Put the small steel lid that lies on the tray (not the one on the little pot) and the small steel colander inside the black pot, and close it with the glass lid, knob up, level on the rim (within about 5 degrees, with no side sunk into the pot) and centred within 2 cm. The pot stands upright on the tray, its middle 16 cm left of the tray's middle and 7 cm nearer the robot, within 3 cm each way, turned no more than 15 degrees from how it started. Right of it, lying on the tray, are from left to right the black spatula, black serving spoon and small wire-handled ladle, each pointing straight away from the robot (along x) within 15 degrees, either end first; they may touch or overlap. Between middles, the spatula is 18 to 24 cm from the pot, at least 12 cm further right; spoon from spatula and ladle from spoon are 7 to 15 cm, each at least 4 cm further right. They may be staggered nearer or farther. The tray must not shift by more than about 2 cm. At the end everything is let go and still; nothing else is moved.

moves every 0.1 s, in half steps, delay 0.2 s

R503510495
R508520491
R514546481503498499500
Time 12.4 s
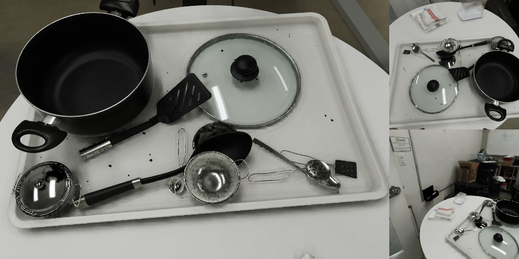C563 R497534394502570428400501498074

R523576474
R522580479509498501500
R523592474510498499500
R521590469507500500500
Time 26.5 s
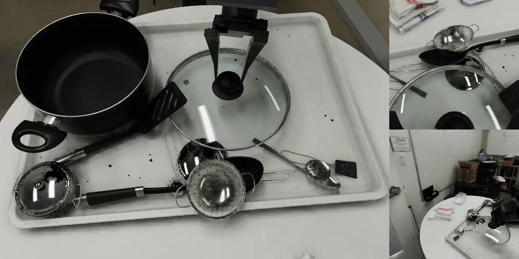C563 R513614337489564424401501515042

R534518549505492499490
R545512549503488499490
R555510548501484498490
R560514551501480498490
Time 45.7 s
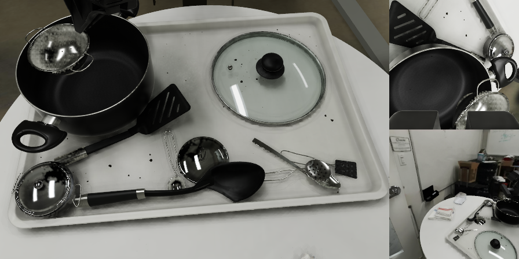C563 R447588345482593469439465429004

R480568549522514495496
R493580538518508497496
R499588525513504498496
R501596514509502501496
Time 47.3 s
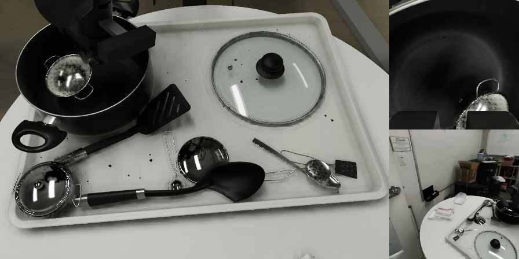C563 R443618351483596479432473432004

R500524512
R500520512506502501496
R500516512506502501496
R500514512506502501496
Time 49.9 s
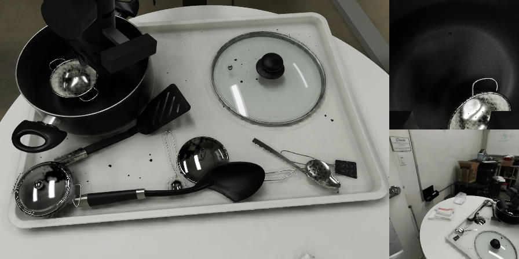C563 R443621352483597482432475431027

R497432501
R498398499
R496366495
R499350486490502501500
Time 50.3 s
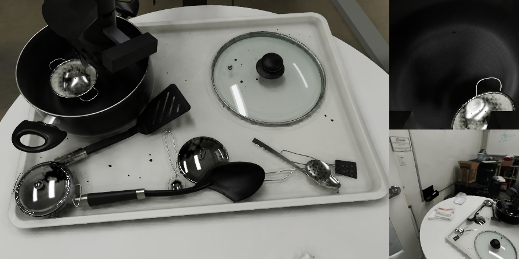C563 R444620354484598485431478431027

R504350479486504501500
R518374471479510496500
R535398470476516490500
R556428466470522484500
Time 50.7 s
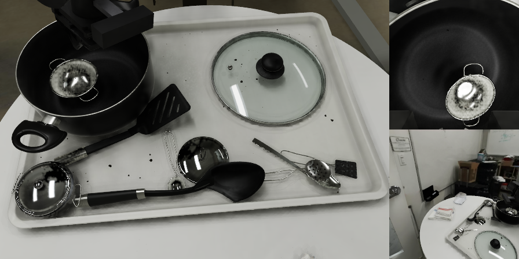C563 R444605353484597482431476432027

R569448464464526478500
R573458460461530476500
R572456448455532475500
R567448436449534476500
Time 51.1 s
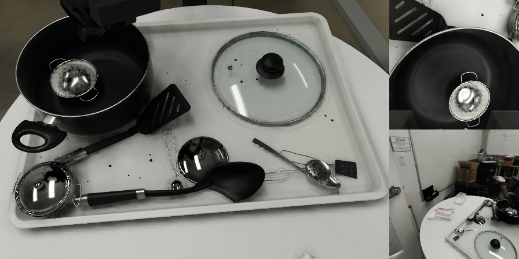C563 R455602351491596473421477443027

R566442430445536476500
R566438426445536476500
R566436423443536475500
R568440422443536475500
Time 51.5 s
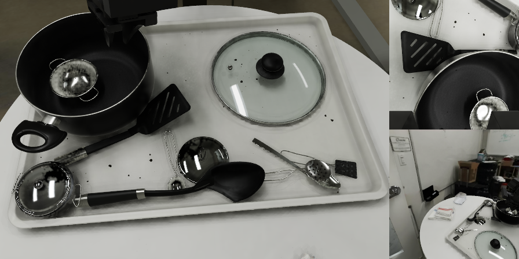C563 R465602348496592461412478458027

R571446426443536475500
R577454427445534476500
R580458427447534475500
R559454433455528482500
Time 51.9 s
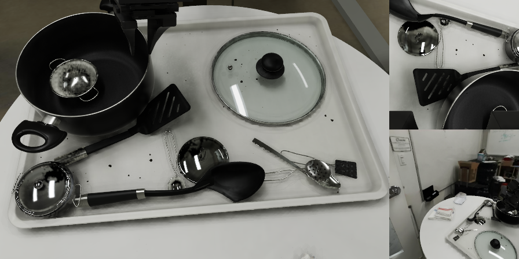C563 R479604341499583444404484478027

R556456436455528482500
R553464436455530482500
R546472448460528485500
R555484449463528484500
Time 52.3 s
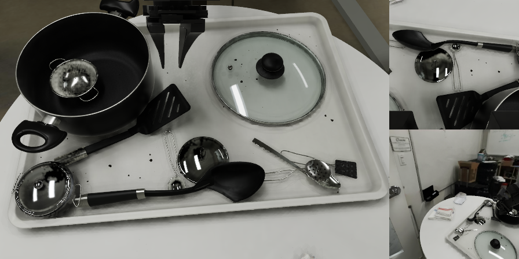C563 R490605335500573432401491490027

R556494450463526484500
R544504459471524487500
R529524471480522488500
R515532476485520491500
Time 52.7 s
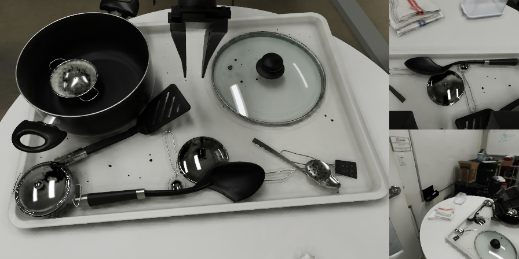C563 R500604329499563422400496498027

R506530475486518492500
R500516477487514494500
R499504474488510497500
R498492468487508499500
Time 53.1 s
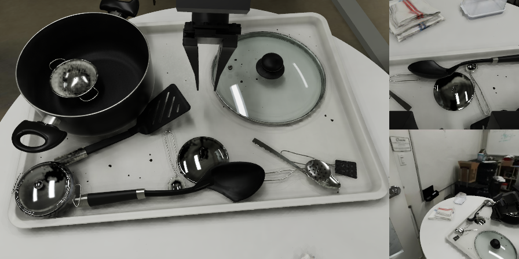C563 R503612329497562422400500504027

R497490466487506499500
R498494468487506499500
R498500476491506499500
R496504479493506500500
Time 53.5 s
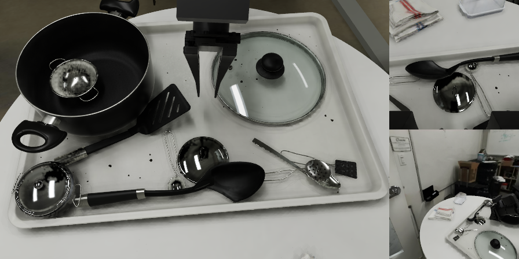C563 R503613327496560420400500505027

R496504479493506500500
R497498482493504500500
R497492482493504500500
R499488483491504499500
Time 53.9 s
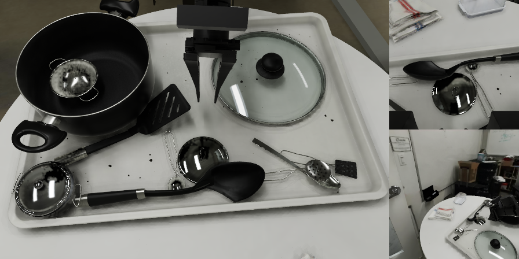C563 R503616326496560420400500506027

R499486483491504499500
R498486485491504499500
R498488485494504499500
R498490487494504499500
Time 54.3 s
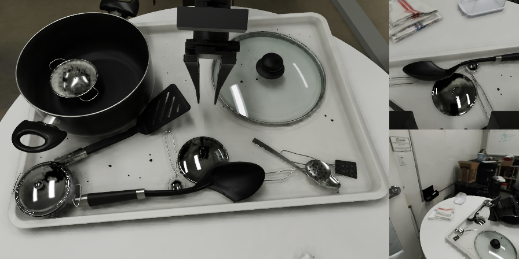C563 R503615325496559419400501506027

R499492490
R498498496
hold
hold
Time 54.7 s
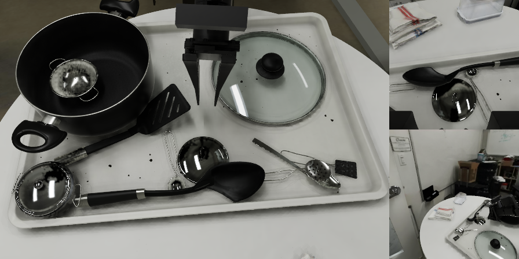C563 R503614324495557418400501507027

hold
hold
hold
hold
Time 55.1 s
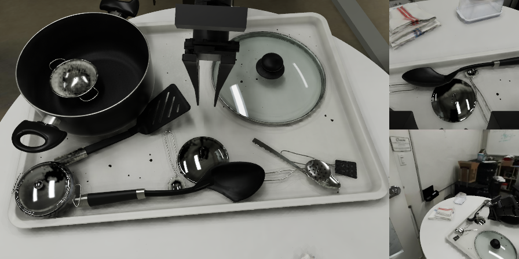C563 R503614324495557418400501507027

R500506493
R499510486502502501500
R499518471502506501500
R496528467504508500500
R496536467509510501500
R497544475512510500500
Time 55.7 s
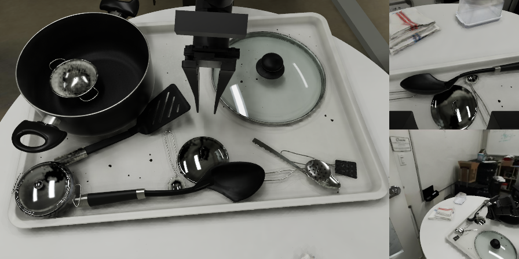C563 R502615316492553416401502510027

R496548479514510499500
R497550482516508500500
R496550491516506500500
R496548500516504500500
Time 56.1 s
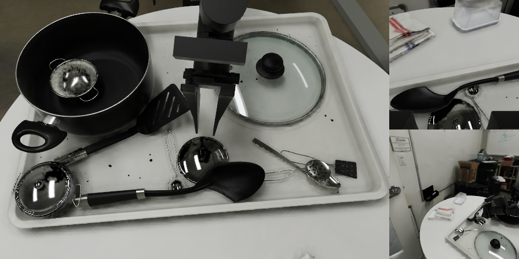C563 R502619309489553416401502514027

R498550508515504502500
R497548510513502501500
R497540512512502500500
R499534513512500500500
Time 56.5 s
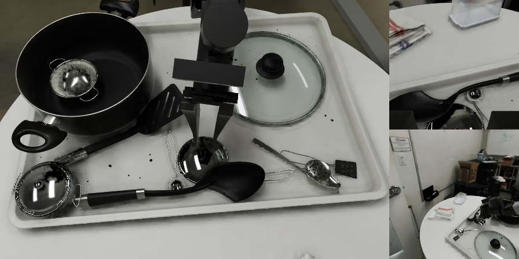C563 R502624306488555417401502516027

R498528508509500501500
R498524503507500500500
R497522505507500500500
R497526510509500501500
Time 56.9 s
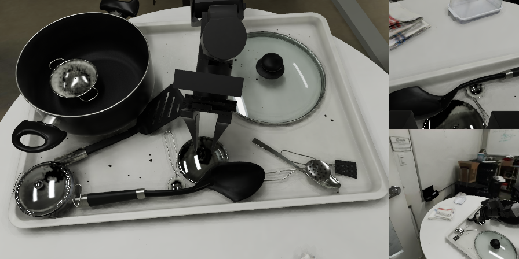C563 R502627306488555418401502516027

R497528510509500501500
R497524510509500501500
R495520511509500501500
R496516514509500501500
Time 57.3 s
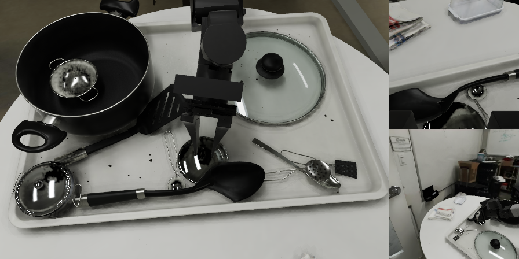C563 R502628305488555417401502516027

R495514511509500501500
R495512511509500501500
R495512511507500500500
R497512512506500501500
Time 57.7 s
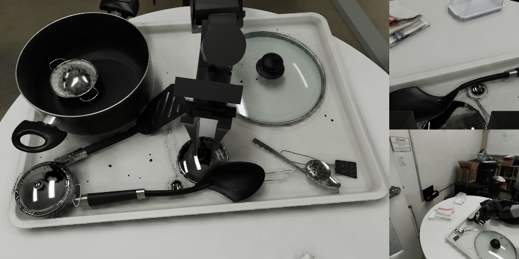C563 R502629305488556418401502516027

R497512510
R498510508
R498510508
R499508506
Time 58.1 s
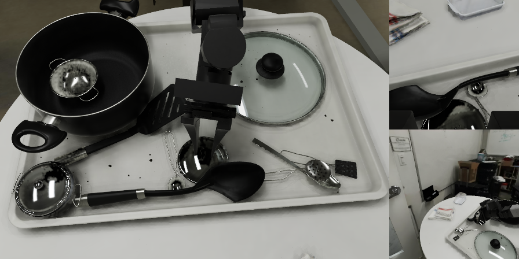C563 R502630306488557419401501516027

R500506504
hold
hold
R499500502500500500473
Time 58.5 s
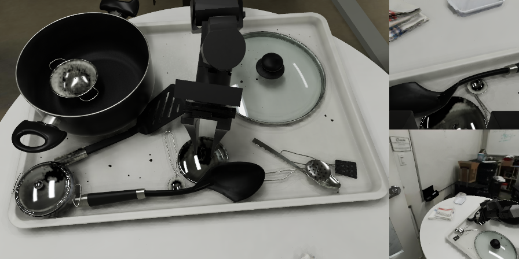C563 R502630307487558420401501516027

R499500502500500500473
R500502504503500499486
R501502505504500500491
R501502505504500500491
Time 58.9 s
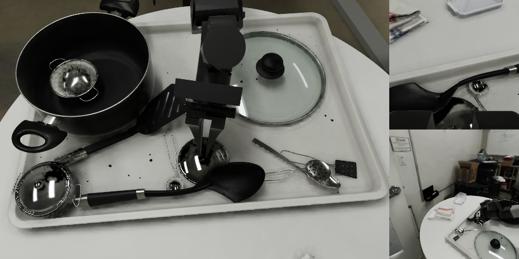C563 R502630306487557419401501516009

R501502505504500500491
R499500506
R500498507
R502496515
R504496524
R507494530
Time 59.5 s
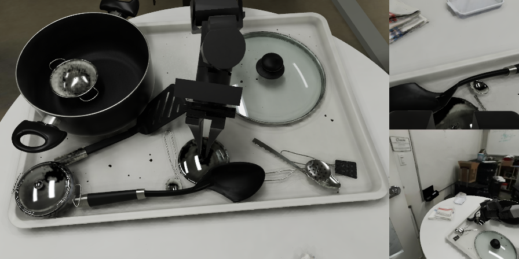C563 R501630308487558420401501516009

R512492526
R516490524
R518486520494500499492
R519476514
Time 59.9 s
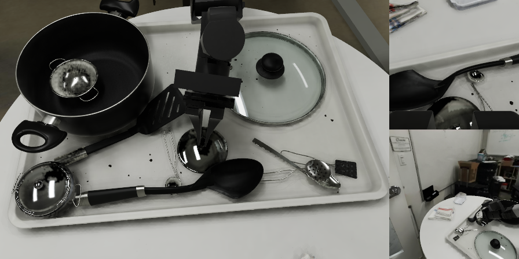C563 R501630313487560421401500517008

R520466505495498497492
R521456496500498496492
R520448491506500494492
R520444486508500495492
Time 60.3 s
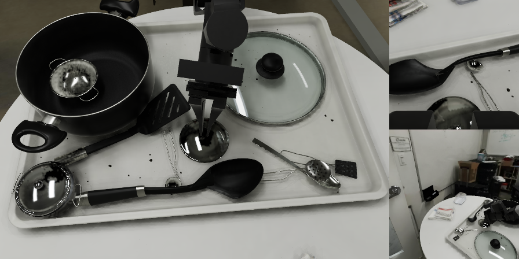C563 R502630318487562423401499517008

R520440479506498494492
R520442475
R519444469491498495492
R517444464487500494492
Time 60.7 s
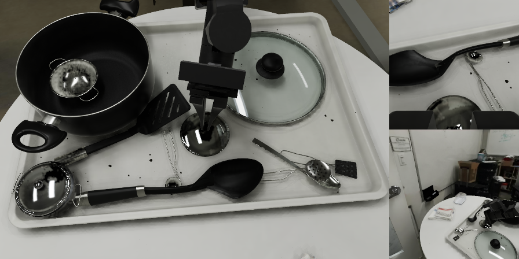C563 R503630320486570430401497517008

R517444464484500495492
R517442461484498495492
R518444459483498494492
R517444461483498494492
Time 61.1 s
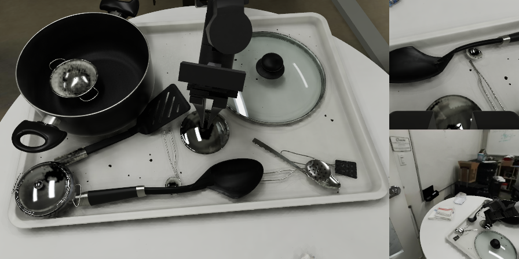C563 R503630321486572432402497517008

R514446462483498497492
R509450466483500497492
R504460470487500499492
R498476480489500498492
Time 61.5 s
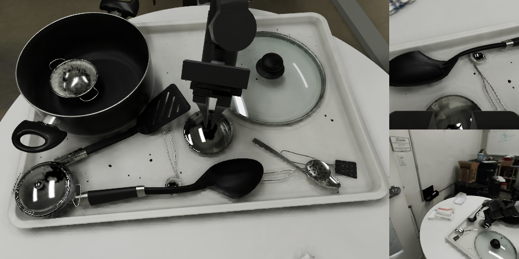C563 R505625318488569429401500516008

R497494489
R496508500
R494514506
R493514507
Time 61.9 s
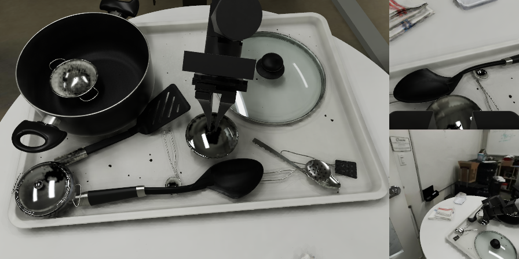C563 R506621315489566425401501516008

R495516509
R497516510
R498516511
R499516509
R499514509
R499510506
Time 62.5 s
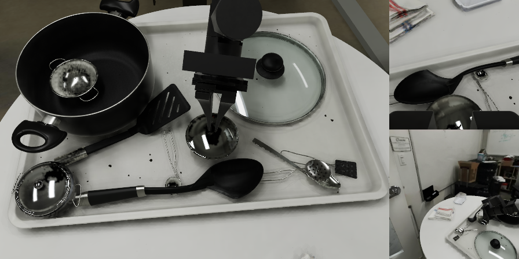C563 R506621315489566425401501516008

R499510506
R500510504
R501508503
R499506502
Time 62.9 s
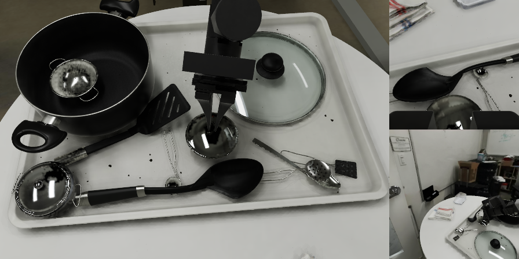C563 R506622316489566426401501516008

R499506502
R501500503
R502492504
R504472505504502500492
R506450506
R505418510507504500492
R505380510507506497492
R492360516508508495492
R479358522509510496492
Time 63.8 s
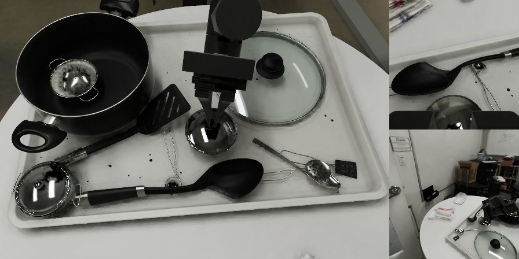C563 R505619318488570430401500516008

R453396539514512497492
R433438553519512495492
R416474566525514494492
R409490569526514495492
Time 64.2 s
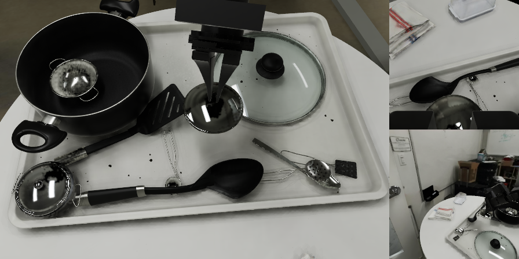C563 R501598320487571431402502520008

R414484567525512494492
R424468559520510494492
R453458539512504496492
R453450535509504496492
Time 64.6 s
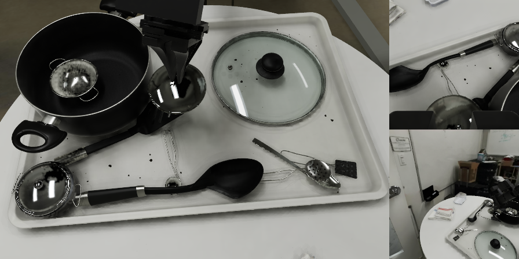C563 R486600330483580442404501529008

R447452540511504497492
R434456551515504495492
R448466543514502497492
R438474544513504498492
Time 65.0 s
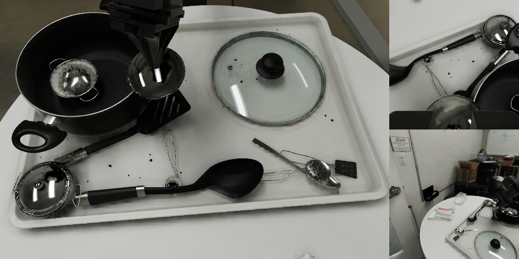C563 R479597333484582446405502531008

R437482546514502499492
R446482542513502498492
R453504535508500498492
R454524526
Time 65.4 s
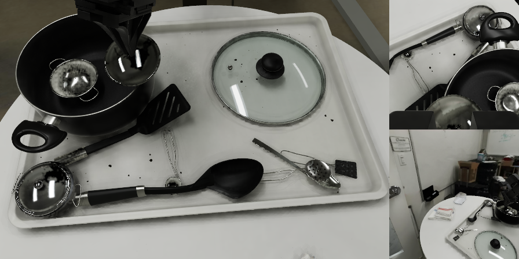C563 R469597339483586452407501536008

R468524518
R478538505
R483554494496496502492
R489548491
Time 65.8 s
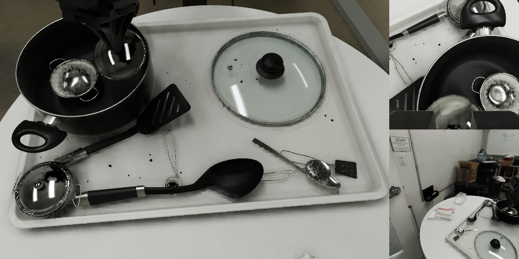C563 R462601344483588455407501537008

R495568497
R498578503
R499576506
R499572506
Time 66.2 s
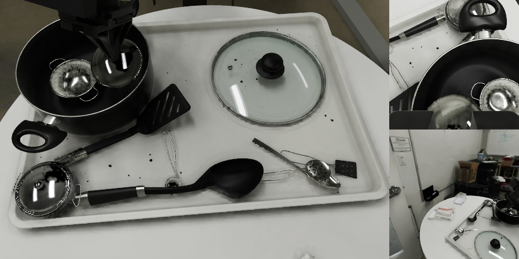C563 R462608342483586453407501536008

R499562506
R497552501
R499542502
R498540503
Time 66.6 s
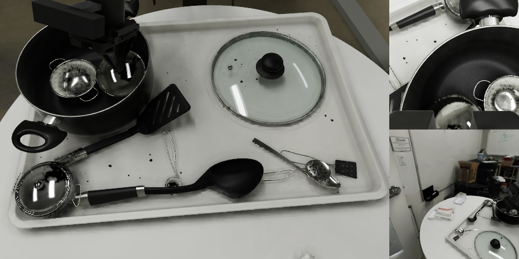C563 R462614343483587453407501536008

R499540506
R499542506
R499544509
R501544510
